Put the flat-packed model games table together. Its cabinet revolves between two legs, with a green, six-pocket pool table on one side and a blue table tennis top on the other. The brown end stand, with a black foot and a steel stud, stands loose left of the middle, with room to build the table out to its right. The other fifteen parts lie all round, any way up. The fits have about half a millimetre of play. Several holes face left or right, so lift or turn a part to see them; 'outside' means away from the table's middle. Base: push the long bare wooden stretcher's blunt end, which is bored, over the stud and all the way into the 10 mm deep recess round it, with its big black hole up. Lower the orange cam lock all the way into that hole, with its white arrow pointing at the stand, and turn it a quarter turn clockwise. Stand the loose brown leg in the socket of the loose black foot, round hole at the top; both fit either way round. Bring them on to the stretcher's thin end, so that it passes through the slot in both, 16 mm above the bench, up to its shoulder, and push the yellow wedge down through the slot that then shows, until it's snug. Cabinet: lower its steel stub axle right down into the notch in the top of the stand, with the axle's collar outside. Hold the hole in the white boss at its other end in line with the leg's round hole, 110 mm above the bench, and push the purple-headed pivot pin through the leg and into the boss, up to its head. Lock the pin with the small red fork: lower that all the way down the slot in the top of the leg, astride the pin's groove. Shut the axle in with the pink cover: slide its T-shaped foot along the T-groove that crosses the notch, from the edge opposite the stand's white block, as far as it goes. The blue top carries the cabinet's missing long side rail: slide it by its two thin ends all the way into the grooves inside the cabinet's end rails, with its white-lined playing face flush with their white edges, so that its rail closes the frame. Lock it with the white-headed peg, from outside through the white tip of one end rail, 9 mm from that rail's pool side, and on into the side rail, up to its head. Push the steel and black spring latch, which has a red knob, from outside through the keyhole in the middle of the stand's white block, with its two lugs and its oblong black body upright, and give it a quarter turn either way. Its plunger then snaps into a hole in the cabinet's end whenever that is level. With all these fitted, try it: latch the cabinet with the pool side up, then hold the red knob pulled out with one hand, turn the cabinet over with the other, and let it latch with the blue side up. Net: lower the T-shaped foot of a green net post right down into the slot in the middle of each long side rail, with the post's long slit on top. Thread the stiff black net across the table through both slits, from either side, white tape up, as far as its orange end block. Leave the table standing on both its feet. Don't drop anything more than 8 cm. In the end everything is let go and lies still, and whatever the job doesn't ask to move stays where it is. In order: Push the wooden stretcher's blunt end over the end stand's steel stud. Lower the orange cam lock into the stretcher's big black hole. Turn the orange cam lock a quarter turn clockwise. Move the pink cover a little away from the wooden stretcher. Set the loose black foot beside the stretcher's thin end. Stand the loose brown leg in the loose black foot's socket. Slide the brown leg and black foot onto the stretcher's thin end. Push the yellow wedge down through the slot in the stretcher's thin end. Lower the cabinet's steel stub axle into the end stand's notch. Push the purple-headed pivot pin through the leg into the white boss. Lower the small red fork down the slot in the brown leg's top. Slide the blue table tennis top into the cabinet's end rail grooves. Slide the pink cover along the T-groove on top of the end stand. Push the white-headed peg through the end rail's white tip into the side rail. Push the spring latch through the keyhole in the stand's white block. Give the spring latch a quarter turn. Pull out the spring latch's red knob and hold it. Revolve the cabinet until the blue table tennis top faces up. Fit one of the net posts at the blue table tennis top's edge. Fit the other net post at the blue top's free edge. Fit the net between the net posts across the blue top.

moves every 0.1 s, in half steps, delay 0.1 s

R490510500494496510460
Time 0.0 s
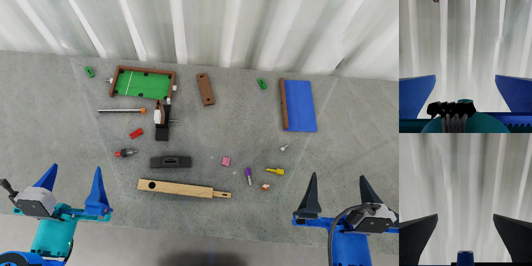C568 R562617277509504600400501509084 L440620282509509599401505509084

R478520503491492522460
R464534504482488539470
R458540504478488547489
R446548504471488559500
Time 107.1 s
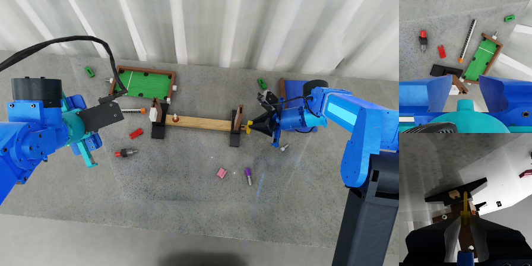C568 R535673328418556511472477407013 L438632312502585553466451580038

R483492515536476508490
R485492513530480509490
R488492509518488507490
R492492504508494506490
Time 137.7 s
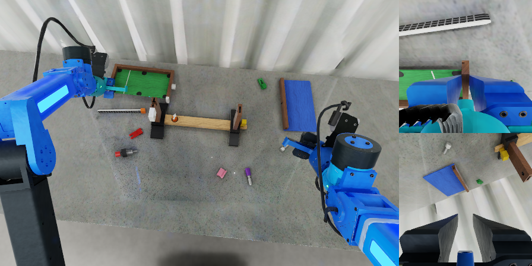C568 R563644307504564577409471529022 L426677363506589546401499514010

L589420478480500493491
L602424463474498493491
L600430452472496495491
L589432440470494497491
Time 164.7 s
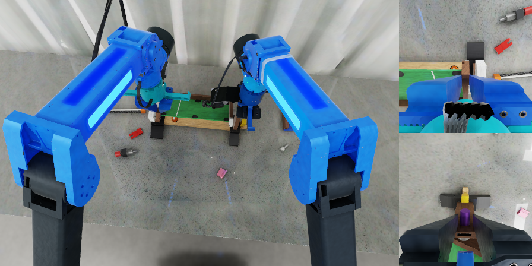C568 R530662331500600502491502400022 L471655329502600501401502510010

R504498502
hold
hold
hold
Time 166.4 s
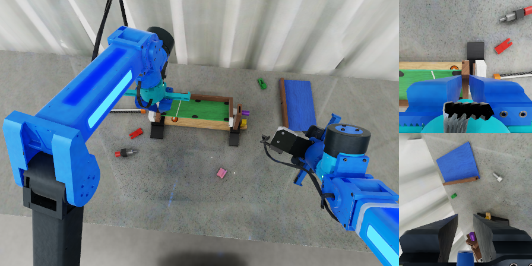C568 R562646307503570572462567436022 L471655329502600501401502510010

R504484506514502503500
R498488508506500504500
R498494502
R496494502
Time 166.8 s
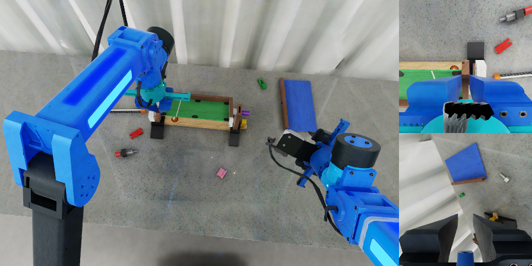C568 R563645307504565576461571442022 L471655329502600501401502510010

R498494504
R500494504
R498496502
hold
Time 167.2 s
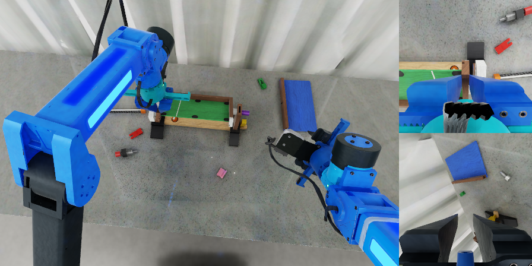C568 R563644307503564577460571442022 L471655329502600501401502510010

hold
hold
hold
L500500500500498500514
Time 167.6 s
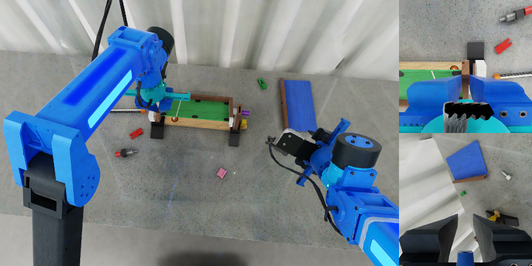C568 R563644307503564577460571443022 L471655329502600501401502510010

L500500500500498500509
L498500500500500500506
L494498494
L492498494
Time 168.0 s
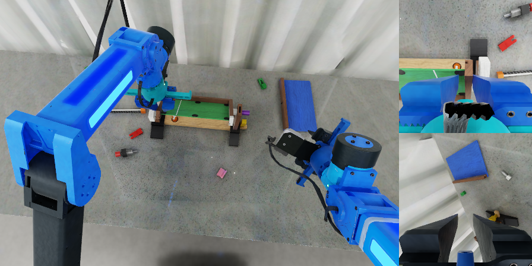C568 R563644307503564577460571443022 L472656330504600502401503510019

L492498494
L494498496
L496498498
L496498500
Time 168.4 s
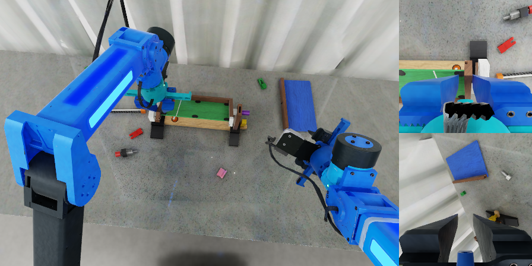C568 R563644307503564577460571443022 L472656330503600501401503510019

hold
hold
hold
L498480500500500502511
L500460500500500502511
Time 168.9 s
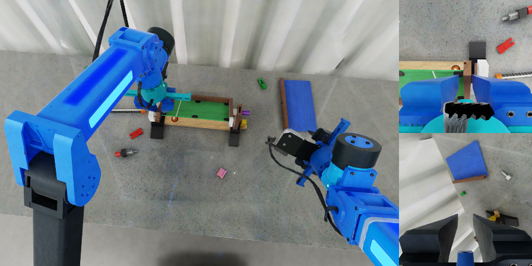C568 R563644307503564577460571443022 L471655329502600501401502510023

L498442498500496500507
L498436496500492498500
L490456496500466492500
L484480497499442488500
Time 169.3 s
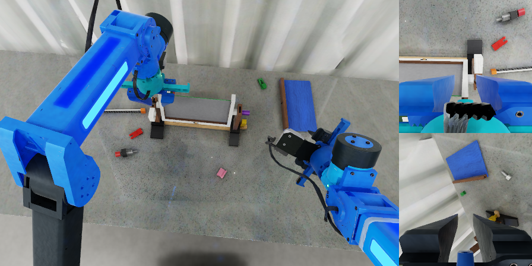C568 R563644307503564577460571443022 L471646330502600502400501506030

L478500497499426484500
L480504501499420482500
L484504507501420480500
L484508507501420482500
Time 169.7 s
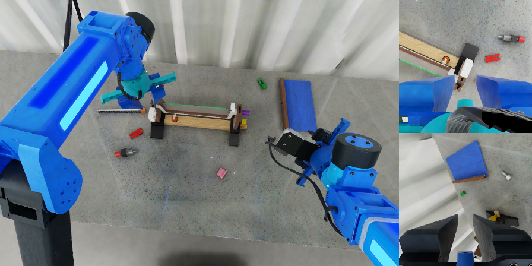C568 R563644307503564577460571443022 L465645327507600501407508463030

L482516507499420482500
L482522507499420482500
L482532509497420480500
L482536509497420480500
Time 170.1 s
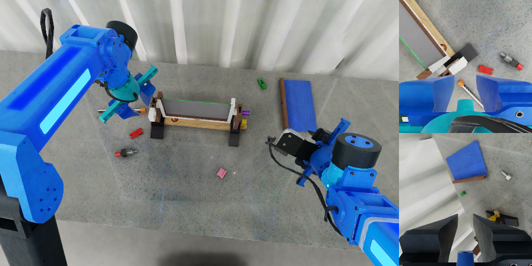C568 R563644307503564577460571443022 L460650327516599506442514420030

L480546509495422478500
L480552509495422478500
L480562509493422478500
L480566511493422478500
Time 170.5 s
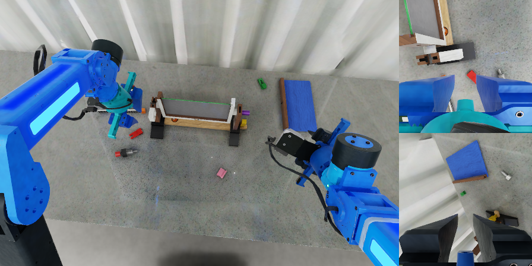C568 R563644307503564577460571443022 L455661326522597510488513402030

L482568511493426478500
L482572509491430478500
L486562509493442480500
L488554507493450484500
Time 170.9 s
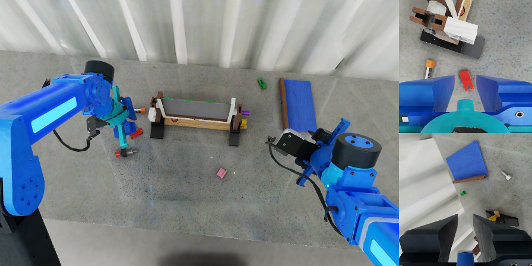C568 R563644307503564577460571443022 L451674326527595516531507405030

L492542508495460486500
L494536504495468488500
L498522504498482492500
L500510502500492496500
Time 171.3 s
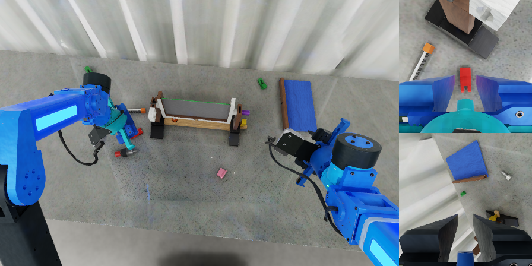C568 R563644307503564577460571443022 L449680327529594519550502413030

L504502502
L504502500
L504502500
L504502500
L504502500
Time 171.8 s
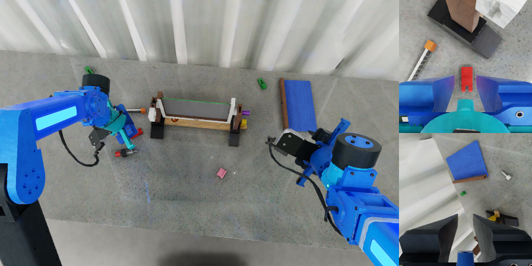C568 R563644307503564577460571443022 L449681327529594520550502414030

hold
hold
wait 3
L504508500
L508518502498498500500
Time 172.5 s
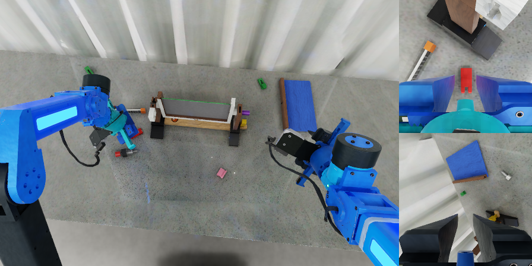C568 R563644307503564577460571443022 L450681327530593520551502414030

L508522504
L506518506
L502512508
L502510508
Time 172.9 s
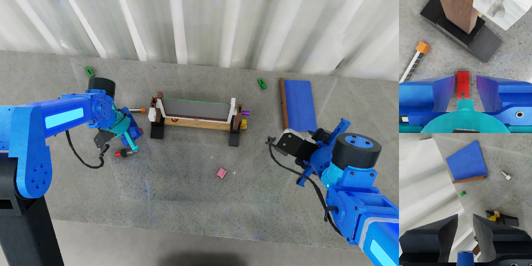C568 R563644307503564577460571443022 L452685327530594518551500414030

L502512508
L504512508
L504510508
L502504506
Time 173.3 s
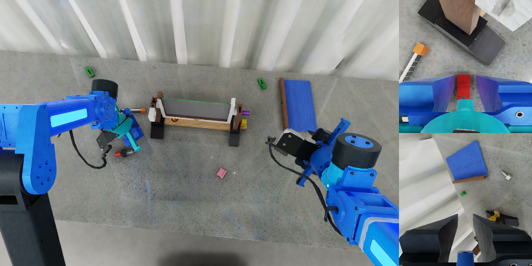C568 R563644307503564577460571443022 L452688328530594518551500414030

L498500504
hold
hold
L498500502502500500479
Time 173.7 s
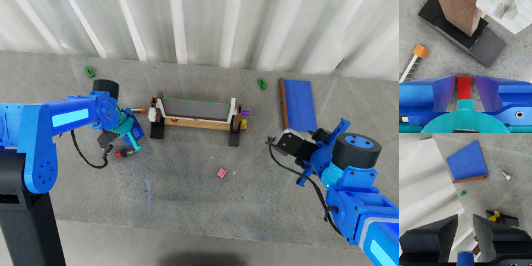C568 R563644307503564577460571443022 L453688328530593519551501414030

L498500502502500500479
L498500500500500500488
L496500500500500502492
L498500500500500502492
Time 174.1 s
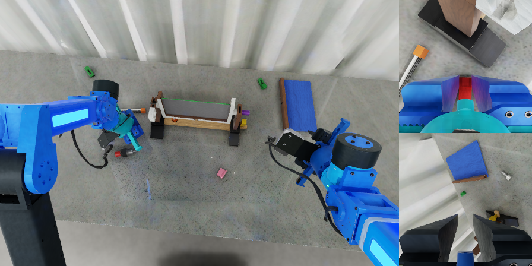C568 R563644307503564577460571443022 L453688328531593519551501414017

L498500500500500502492
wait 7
L498480500
L498462500
L513450477500508496490
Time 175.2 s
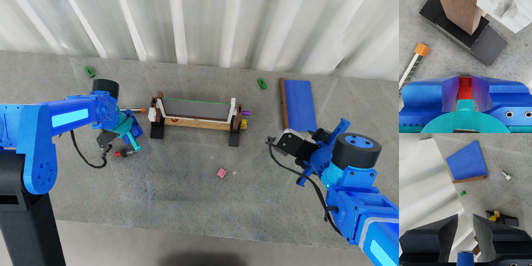C568 R563644307503564577460571443022 L452687328528594519551502414017

L524452457500516494490
L542462418498530496490
L557470393498540496490
L571476385498550494490
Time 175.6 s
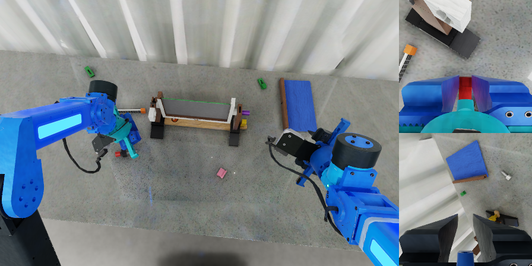C568 R563644307503564577460571443022 L456678315528595514539502408017

L575480389500554492490
L584494406500562492490
L593506424502568492490
L586516456502562490490
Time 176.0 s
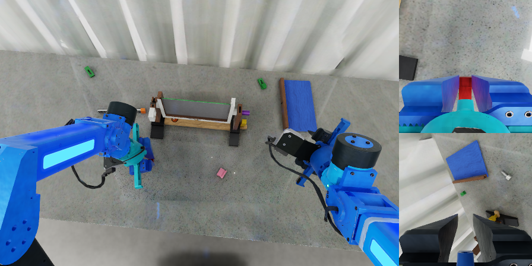C568 R563644307503564577460571443022 L468677298532595503508501400017

L575524477498552490490
L558524495498540492490
L550520498500534492490
L532510497498520492490
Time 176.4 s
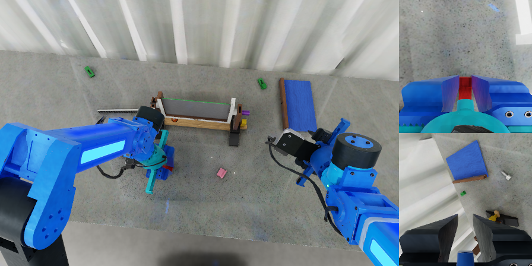C568 R563644307503564577460571443022 L479682295532594493477501403017

L518500495498510492490
L512494495498504492490
L512494495498502494490
L510494496498500494490
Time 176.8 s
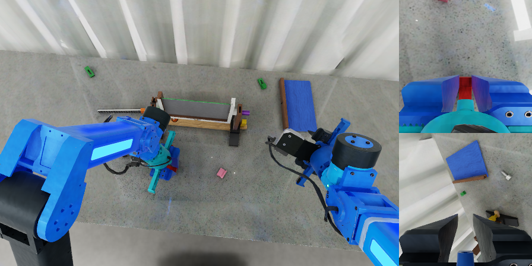C568 R563644307503564577460571443022 L481684295532594491470501404017

L510494496498500494490
L508496498498500494490
L504496500
L502498500
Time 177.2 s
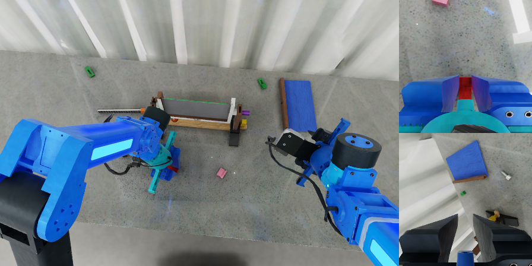C568 R563644307503564577460571443022 L482683294535593490470501404017

hold
hold
L500508500504500498490
L500514502508500498490
L502516502510500498490
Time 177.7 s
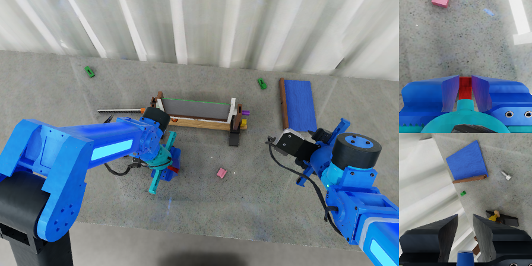C568 R563644307503564577460571443022 L482684294536593491470502405017

L502516506508500498490
L500516506
L500512502
L498510498
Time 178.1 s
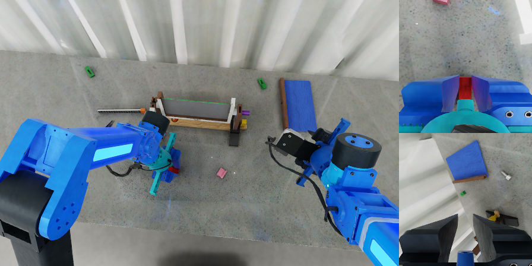C568 R563644307503564577460571443022 L483686295537593494470506405017

L498510500
L500510500
L500508500
L498506500
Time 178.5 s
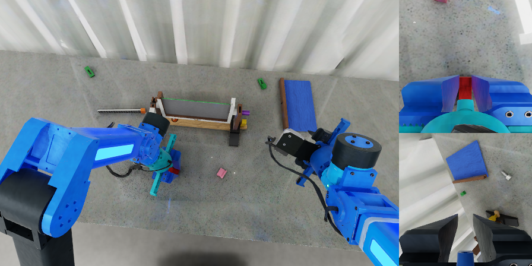C568 R563644307503564577460571443022 L483687295537593494470506405017

L498504500
L498504500
L498504498
L500504500
hold
L500502500500500502514
L500502498500500502509
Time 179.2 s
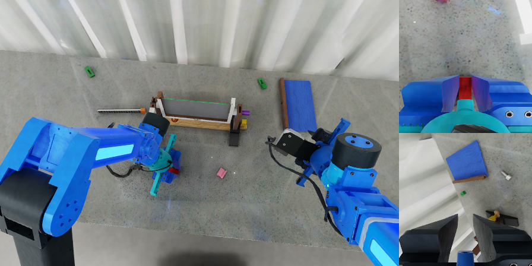C568 R563644307503564577460571443022 L483688295537593495471506405018

L500502498500500502506
L498502496
L498502496
L498502496
L498502496
L498502496
L498502496
L498502496
L498502496
L498502496
L498502496
L498502496
R482510497498496506508 L490484496
R466520493497492512508 L484466499
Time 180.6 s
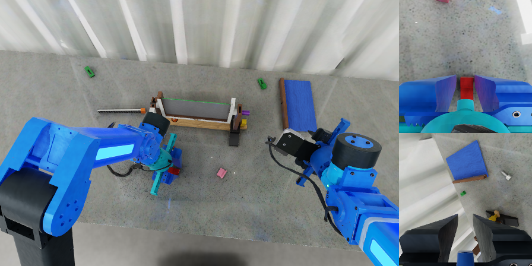C568 R563644307503564577460571443025 L482688294536593495470506405026

R440532491493486522500 L468442509506498504500
R423540487489482528500 L459428522516498505500
R403550484488478537500 L439414531527500511500
R389558481486476543500 L425406533533500517500
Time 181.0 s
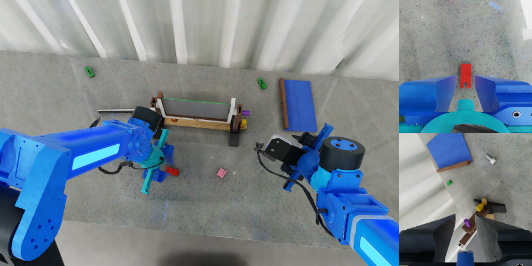C568 R552650305487567573456563435029 L476678296533594500471510405026

R381560479486474547500 L418402538539500520500
R379558479486474549500 L416400540539500520500
R379556479486474549500 L416400540539500520500
R379552479486474549500 L416398540541500522500
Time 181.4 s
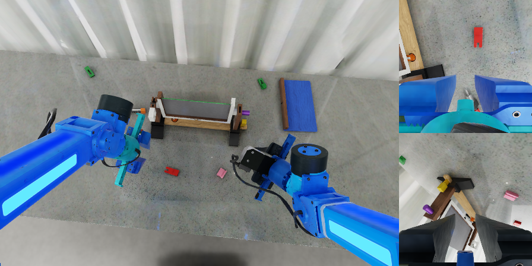C568 R528664300454565560453539421029 L459657303520595525470530409026

R379552479486474549500 L419402536539502522500
R379550481486474549500 L423404535537502520500
R385546481486476547500 L435418531531502517500
R391542481488476545500 L445426530529502515500
